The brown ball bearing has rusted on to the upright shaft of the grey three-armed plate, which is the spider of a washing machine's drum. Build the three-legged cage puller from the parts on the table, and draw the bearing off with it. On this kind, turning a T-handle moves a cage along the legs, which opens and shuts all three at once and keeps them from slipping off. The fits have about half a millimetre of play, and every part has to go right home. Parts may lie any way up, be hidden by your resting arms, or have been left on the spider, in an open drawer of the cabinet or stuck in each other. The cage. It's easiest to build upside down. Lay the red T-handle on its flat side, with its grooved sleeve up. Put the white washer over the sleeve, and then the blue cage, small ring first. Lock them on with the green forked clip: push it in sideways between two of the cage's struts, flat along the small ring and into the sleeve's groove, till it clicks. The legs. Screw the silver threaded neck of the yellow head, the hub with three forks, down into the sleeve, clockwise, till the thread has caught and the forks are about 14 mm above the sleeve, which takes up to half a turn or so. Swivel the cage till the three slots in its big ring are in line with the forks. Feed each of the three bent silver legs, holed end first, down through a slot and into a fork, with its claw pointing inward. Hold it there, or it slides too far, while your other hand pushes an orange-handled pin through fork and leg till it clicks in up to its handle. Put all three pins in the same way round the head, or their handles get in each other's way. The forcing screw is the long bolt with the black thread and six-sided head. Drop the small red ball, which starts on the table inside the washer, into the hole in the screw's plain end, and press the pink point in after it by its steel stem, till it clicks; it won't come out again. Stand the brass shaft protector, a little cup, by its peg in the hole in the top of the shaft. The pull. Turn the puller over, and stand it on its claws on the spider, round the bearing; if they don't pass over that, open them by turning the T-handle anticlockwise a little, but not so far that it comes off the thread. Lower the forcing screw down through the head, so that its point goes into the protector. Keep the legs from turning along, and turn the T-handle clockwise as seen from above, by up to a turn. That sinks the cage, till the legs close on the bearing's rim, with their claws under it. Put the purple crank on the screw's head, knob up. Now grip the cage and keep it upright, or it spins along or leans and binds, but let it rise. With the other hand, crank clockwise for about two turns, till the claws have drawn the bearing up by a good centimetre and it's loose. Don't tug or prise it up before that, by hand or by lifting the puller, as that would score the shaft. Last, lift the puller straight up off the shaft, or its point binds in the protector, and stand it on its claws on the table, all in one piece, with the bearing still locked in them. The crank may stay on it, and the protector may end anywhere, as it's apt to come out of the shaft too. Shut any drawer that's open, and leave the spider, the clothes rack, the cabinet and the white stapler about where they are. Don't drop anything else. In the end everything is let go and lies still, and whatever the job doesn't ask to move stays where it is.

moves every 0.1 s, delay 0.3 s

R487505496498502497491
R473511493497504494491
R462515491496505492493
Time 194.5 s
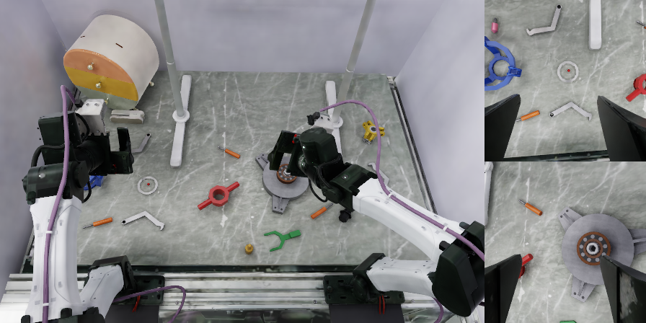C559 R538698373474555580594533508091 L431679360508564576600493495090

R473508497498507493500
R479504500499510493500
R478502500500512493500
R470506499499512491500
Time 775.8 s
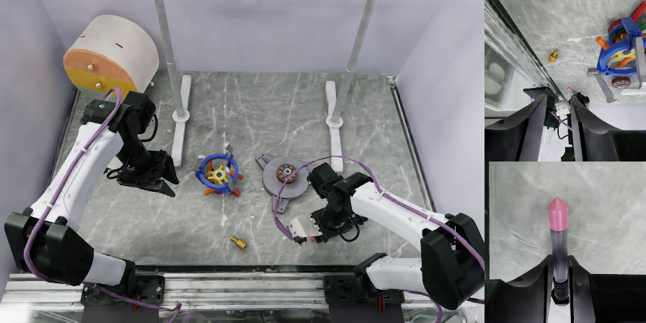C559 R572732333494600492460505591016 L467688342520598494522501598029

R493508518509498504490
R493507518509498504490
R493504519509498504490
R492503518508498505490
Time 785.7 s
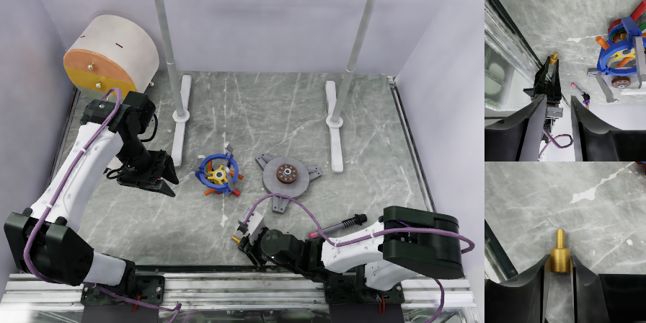C559 R509732325428551548555499583022 L467688342520598494522501598029

R519501518504483474490
R519500516504480473490
R516494514505478475490
R513490515505477476490
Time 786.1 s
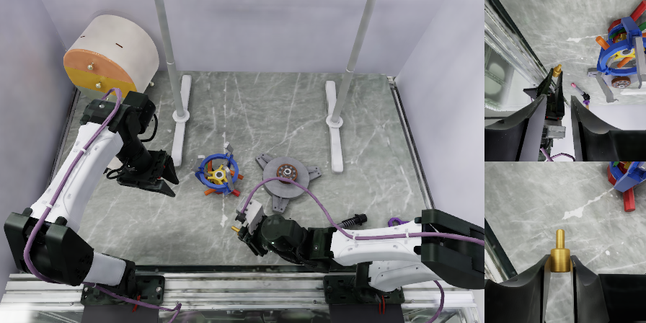C559 R510723329430555546551493586022 L467688342520598494522501598029

R515492514505477476490
R517495515504477475490
R518496514503478475490
R518495515503478475490
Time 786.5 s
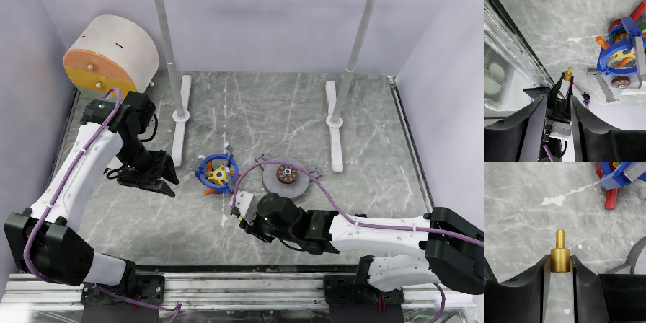C559 R514722336438568540534478591022 L467688342520598494522501598029

R518493515503478476490
R519492516503478476490
R520493516503478476490
R520493516503479476490
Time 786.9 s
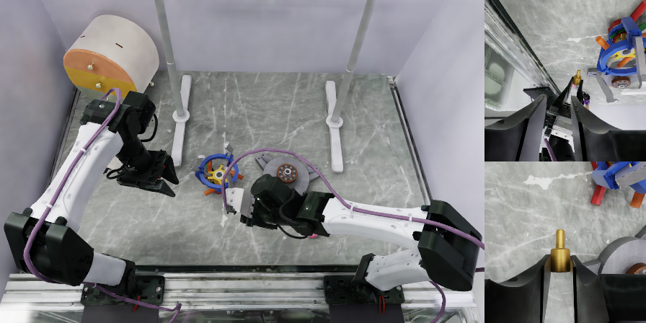C559 R518720342449579534513468594022 L467688342520598494522501598029

R521492516503479476490
R522491517503479475490
R523490519503480475490
R523490520504480475490
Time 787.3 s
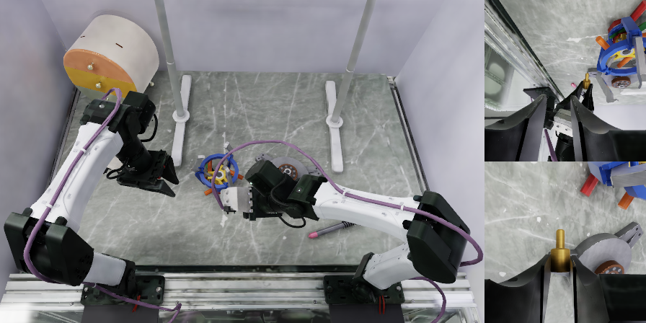C559 R522719348461587529489464593022 L467688342520598494522501598029

R525491520504481474490
R526490519504481474490
R526489520504481474490
R526488521504481474490
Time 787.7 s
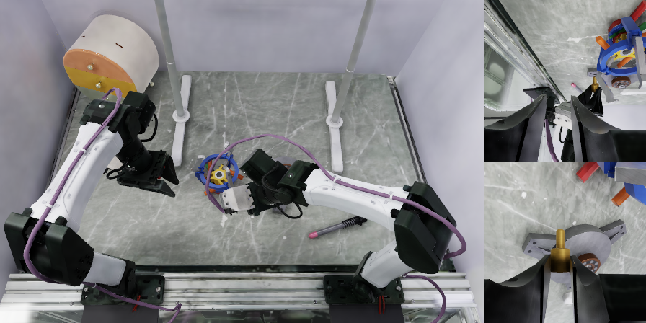C559 R526717354475593528466465587022 L467688342520598494522501598029

R526488521504482474490
R526487522503482473490
R526487522503482473490
R527487522503482473490
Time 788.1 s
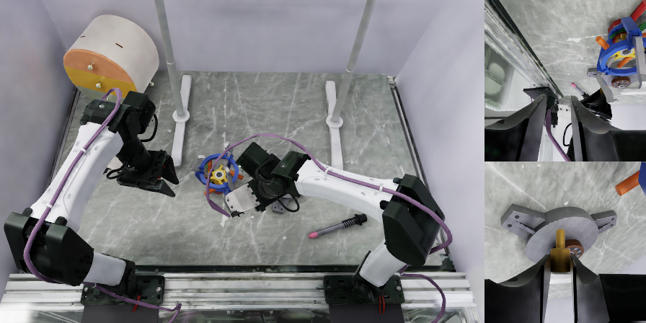C559 R530715360490595530445470578022 L467688342520598494522501598029

R528486522504482473490
R527486521503482473490
R524486520503483475490
R521486517502486478490
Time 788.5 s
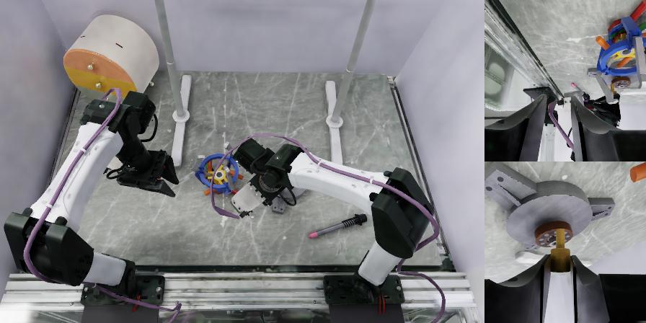C559 R535714367506593535426480564022 L467688342520598494522501598029

R518492511501490483490
R515497507500494487490
R513501505499496490490
R513505503499498492490
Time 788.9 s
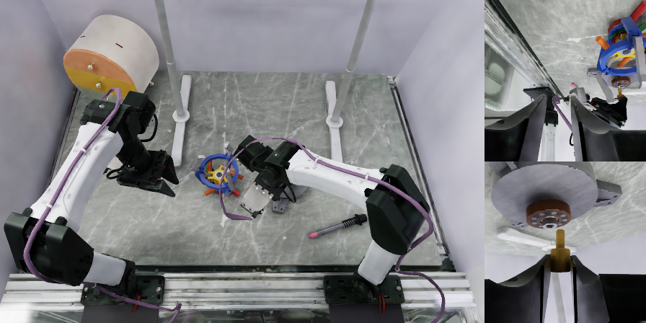C559 R538712372516590541416490554022 L467688342520598494522501598029

R513507502498498492490
R513509502499498492490
R513507502498499493490
R513504501498499494490
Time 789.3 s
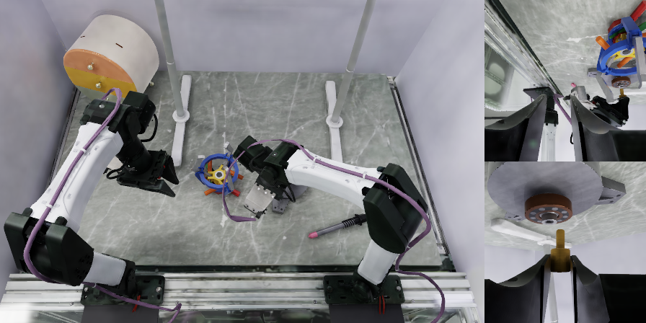C559 R539712373519589542414494550022 L467688342520598494522501598029

R512501501498500494490
R512500500498500495490
R512500500498500494490
R512500499498500494490
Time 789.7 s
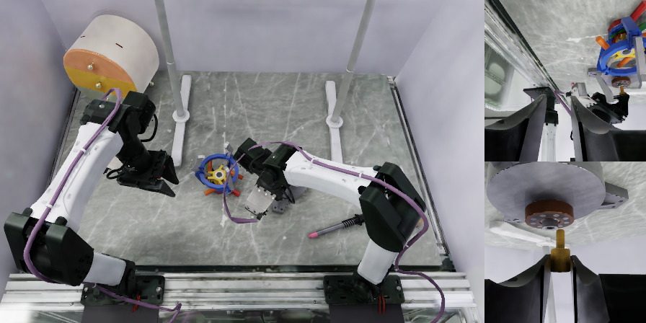C559 R539714374520588543413495549022 L467688342520598494522501598029

R511500499498500495490
R509500498498500496490
R506500498498500497490
R504500497
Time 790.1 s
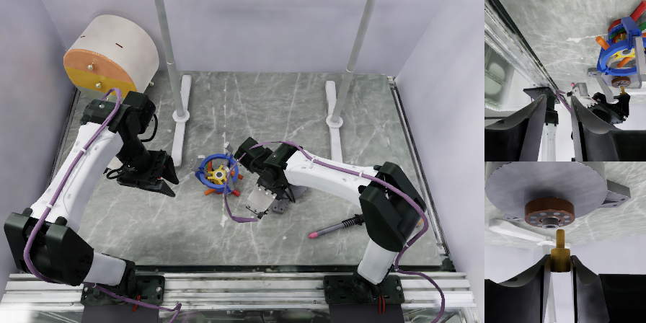C559 R540714375521588543413496550022 L467688342520598494522501598029

R502500498
hold
hold
hold
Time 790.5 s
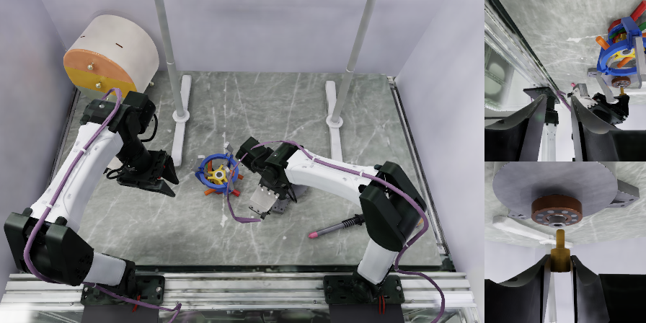C559 R542714374523588542413499550022 L467688342520598494522501598029

hold
R500500501501500500490
R501501502
R502501502502500499490
R503502502
R502503502
R501504502
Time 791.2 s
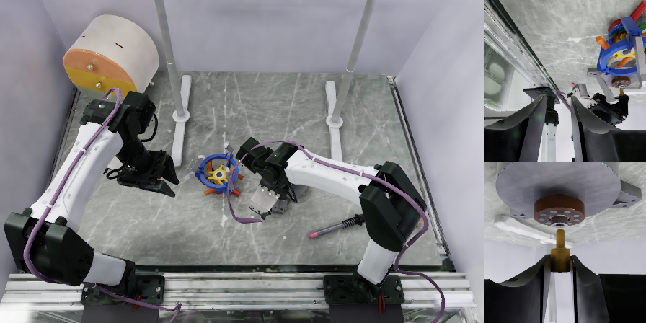C559 R542714374524588542413500550022 L467688342520598494522501598029

R500504502
R500505502
R499506502
R499506502
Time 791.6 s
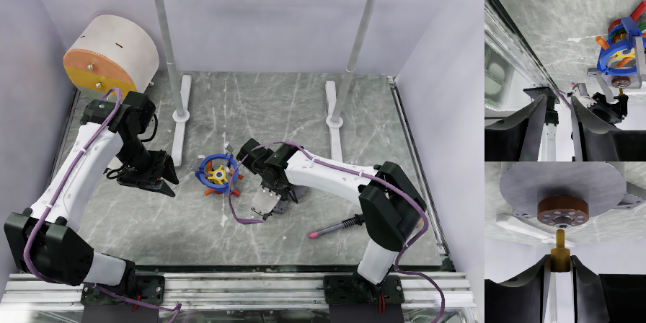C559 R543715374525587542413502549022 L467688342520598494522501598029

R499507503
R499508503
R499510502
R499513501
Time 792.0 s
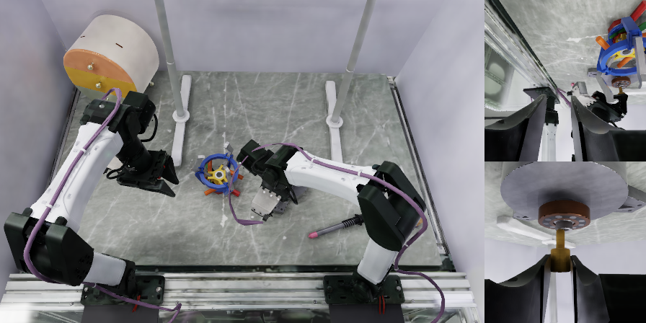C559 R543716374526587542413502549022 L467688342520598494522501598029

R498515500
R498518499
R500500500500500500490
R500500500
